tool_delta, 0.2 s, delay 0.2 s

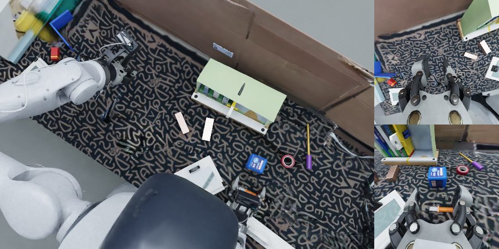R 211 1215 10, 36 26 90, 92 3 -38, 83. L -168 1055 358, 45 79 42, 68 0 -74, 28. Camera 1272, 0 99 17, 100 0 0

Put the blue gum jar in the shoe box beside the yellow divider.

R499502503499499496501 L500500500500500500501
